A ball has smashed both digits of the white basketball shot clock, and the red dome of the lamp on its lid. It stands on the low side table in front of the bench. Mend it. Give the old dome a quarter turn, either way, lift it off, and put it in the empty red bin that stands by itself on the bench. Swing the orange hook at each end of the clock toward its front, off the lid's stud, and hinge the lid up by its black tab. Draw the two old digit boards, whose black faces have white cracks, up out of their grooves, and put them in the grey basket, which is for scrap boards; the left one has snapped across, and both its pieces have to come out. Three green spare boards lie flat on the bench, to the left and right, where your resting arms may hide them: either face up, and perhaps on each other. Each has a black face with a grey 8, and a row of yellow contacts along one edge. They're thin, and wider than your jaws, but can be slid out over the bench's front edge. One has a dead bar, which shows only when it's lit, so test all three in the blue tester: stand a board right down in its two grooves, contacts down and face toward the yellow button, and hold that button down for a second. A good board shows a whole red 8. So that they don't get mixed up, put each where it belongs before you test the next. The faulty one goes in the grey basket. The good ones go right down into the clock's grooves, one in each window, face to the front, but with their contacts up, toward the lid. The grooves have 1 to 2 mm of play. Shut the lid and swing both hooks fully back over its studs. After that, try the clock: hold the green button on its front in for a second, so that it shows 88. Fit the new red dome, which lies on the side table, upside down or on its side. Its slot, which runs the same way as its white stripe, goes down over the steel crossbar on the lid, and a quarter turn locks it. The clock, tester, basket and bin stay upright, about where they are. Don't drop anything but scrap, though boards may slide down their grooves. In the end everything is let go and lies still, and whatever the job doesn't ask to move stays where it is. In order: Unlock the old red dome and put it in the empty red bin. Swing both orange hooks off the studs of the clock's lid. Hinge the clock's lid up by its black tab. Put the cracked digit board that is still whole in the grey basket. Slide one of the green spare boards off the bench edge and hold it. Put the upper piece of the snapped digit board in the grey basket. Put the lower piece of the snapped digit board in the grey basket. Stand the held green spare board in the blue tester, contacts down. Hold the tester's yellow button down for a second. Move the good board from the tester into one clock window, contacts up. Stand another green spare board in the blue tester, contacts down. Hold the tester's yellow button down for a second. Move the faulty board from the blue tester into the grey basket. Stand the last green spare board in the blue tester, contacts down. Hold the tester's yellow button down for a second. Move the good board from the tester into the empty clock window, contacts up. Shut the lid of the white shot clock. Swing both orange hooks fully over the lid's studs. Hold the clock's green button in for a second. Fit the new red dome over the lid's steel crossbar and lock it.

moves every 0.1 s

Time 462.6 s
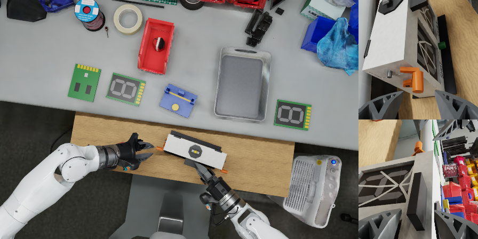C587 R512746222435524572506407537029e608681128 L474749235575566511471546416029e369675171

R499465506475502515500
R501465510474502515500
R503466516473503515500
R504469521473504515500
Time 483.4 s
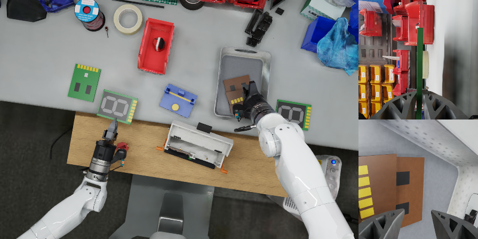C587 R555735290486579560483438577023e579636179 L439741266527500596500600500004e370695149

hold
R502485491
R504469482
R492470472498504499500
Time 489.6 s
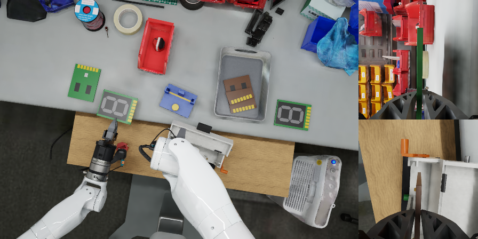C587 R497723237502600502528498596004e536616177 L439741266527500596500600500004e370695149

R536448523507492497496
R545456534510490496496
R549468540512488496496
R553485543514488497496
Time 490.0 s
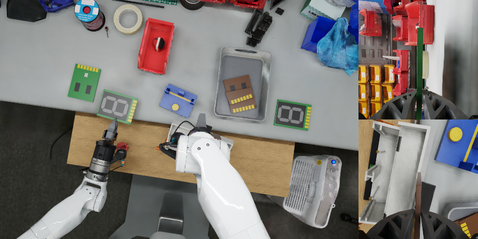C587 R515708251506598518511482598004e543612170 L439741266527500596500600500004e370695149

R553496545516487498496
R553507544517487500496
R552511543517486502496e551513499
R552514543518486504496e557520499
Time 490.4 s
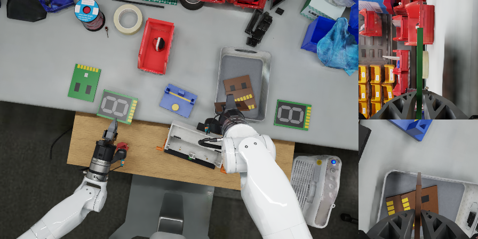C587 R537709271500590544490456589004e559615169 L439741266527500596500600500004e370695149

R549515544519487507496
R537524534514491506496
R527533526510494505496
R511543516505496503496
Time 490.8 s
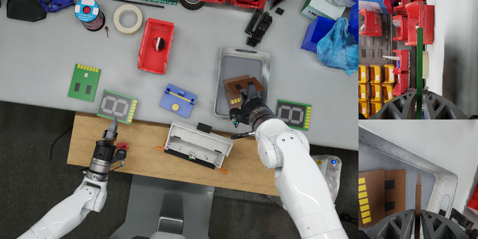C587 R549718285487579560482438577004e574624171 L439741266527500596500600500004e370695149

R505550508
R499533502
R500513500e505509505
Re505504500
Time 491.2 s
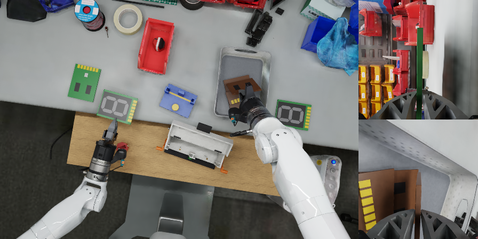C587 R550728286486579560482438577004e575629176 L439741266527500596500600500004e370695149

hold
hold
hold
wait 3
R500500500500500500520 L506483496507509510496
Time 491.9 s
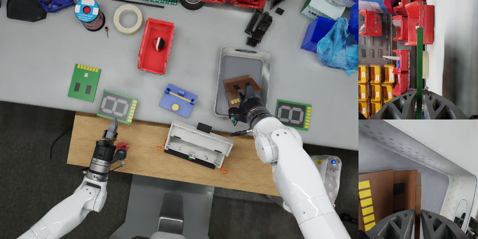C587 R550728286486579560483438577006e576629175 L439739266529498596498600502004e369693149

R500500500500500500520 L511466493513519521496
R502485491500500500515 L520467489514525527496
R503470482500499499500 L516477485512525529496e499483469
R498466482506491496500 L511480487513524529496e500490474
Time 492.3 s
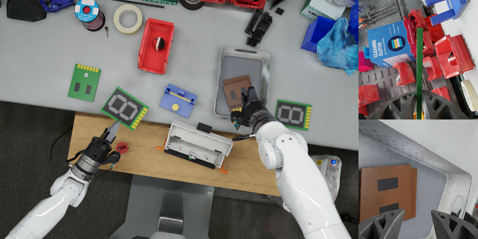C587 R550721282486578561479437575023e578627170 L448722263561494579471591530004e367683147

R492472485512483494500 L507478493514522526496
R486483486515476493507 L513476497515523523496
R482487488517471491507 L517472500517524522496
R481490487518470490500e520510482 L524474502517525521496
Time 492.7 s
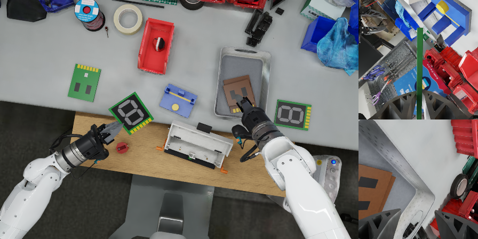C587 R544713278471565570447428545029e583625161 L454713261585505552459569560004e367680150

R482490488518470491500e521513485 L528474504517526521496
R481490488517470492500 L533478504518528520496
R483490489518471491500 L535479506519528519496
R484489491518471490500 L540486507518528519496
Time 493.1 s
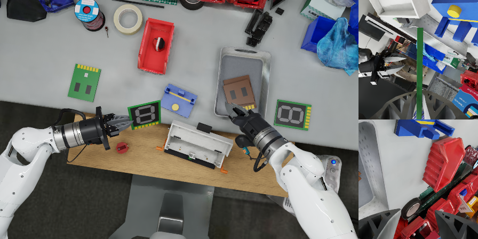C587 R536708274447552567427432495030e589630158 L465706262595521521472540587004e370674170

R484490491518471490500 L543488508519529519496
R484490492518471491500e507513508 L547494510521529518496
R484490492518470491500e505513512 L550497512522529517496
R484489493518470491500 L545501509518524515496
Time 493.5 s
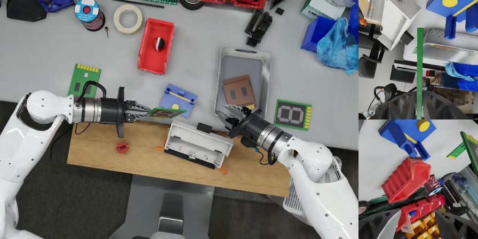C587 R529704269427545552431451446030e590634161 L481704266590542494502509600004e382664194

R483488493519471490500 L541501508515519512496e541487542
R482489493519470490500 L524501504508511506496e524496523
R482489492519470490500 L512502500502504501496
R484490494519471489500 L502504500
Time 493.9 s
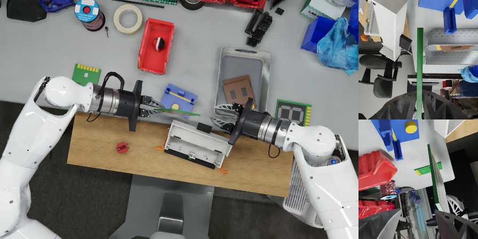C587 R521699265416545529459480411030e586636170 L489705267586550487515500599004e391661203

R483490493518471490500
R487492496513478493500
R491495498509486495500
R496498499505493497500
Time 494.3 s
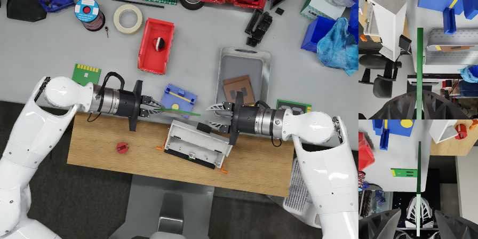C587 R517696263414550514484500401030e582636177 L489705267586550487515500599004e391661203

R498499500e502504501
Re504504500
hold
hold
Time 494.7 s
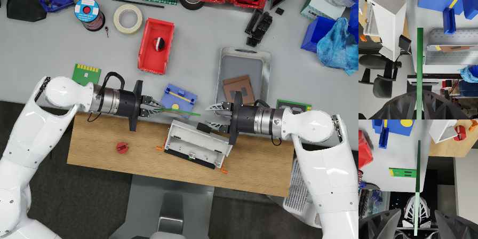C587 R517696263414550513485501401030e582637178 L489705267586550487515500599004e391661203

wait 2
R490506502
R480512503
R475514501499500500488
R477513501499500500488
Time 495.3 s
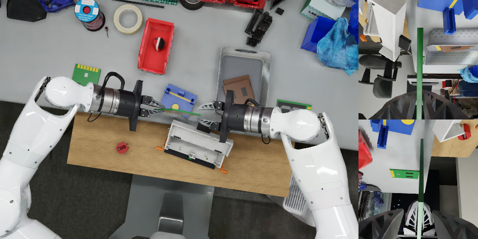C587 R510700265415550514484501401022e580637180 L489705267586550487515500599004e391661203

R483509500499499500493
R488507499
R494503500500500500482
R497501500500500500482
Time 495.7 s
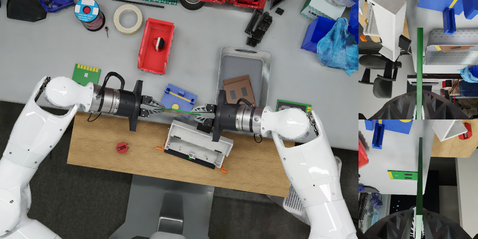C587 R506702265415551513484500401005e578638181 L489705267586550487515500599005e391661203

R498500499500499500494
hold
hold
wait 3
L500499499500500500524
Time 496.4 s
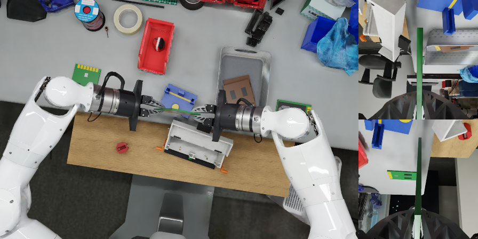C587 R506702265415551513485500401004e578638182 L489705267586550487515500599007e391661203

L500499499500500500524
L499500500500500500518
hold
hold
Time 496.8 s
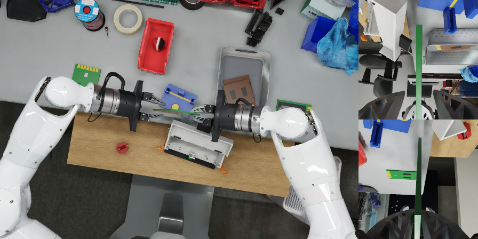C587 R506702265415551513485500401004e578638182 L489705267586550487515500599027e391661203

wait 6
L484491503
L468481505
R519497498499504493496 L475491508490490501473
R538495497498508485496 L491506505480482501473
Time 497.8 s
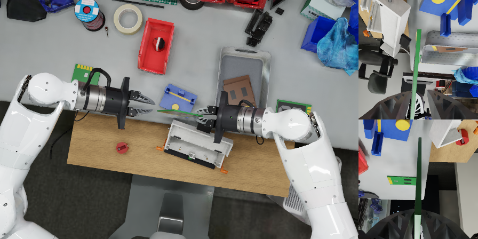C587 R511703264419557514482499402004e576635181 L481701269586549489506511599008e389661201

R519486517496513475496 L503519500474479501485
R489482535494515468496 L507522500471477501500
R468486543494512473496 L509526499470477501500
R468496546495511480496 L509527499469478501500
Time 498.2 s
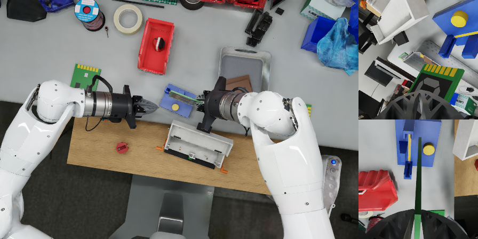C587 R508698276449584520462499407004e558625183 L483710270588548499474550583000e385663198

R482513528497506490496 L508527499468478500500
R492520511 L509526500468478500500
R503515503 L509525500468479500500
R500506500 L509524499468480500500
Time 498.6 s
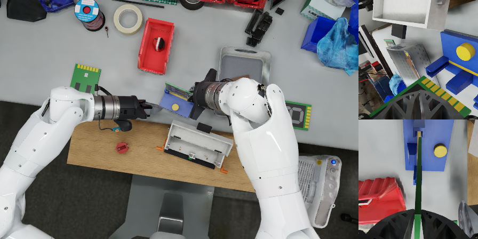C587 R504704281454586520460500409004e550629189 L486719272587548505454580539000e385665198

L509525499468481501500e509490508
L509522499468481501500e512485510
L510516502468481500500
L509515501468481500500
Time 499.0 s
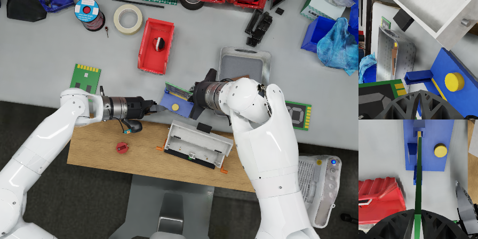C587 R504704281454586520459500409004e550629189 L489728273586550507451586482000e390661202

L507517501468482501500
L508514501467483501500
L508513502467483501500
L508513500467483501500e514504512
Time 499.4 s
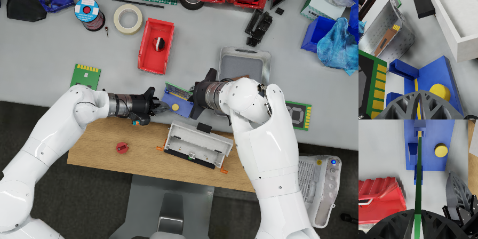C587 R504704281454586521459500409004e550629189 L491734274584554506464564432000e396658207

L507513499467483502500e512509511
L506512498466483501500
L507511498466484501500
L508509498466485501500
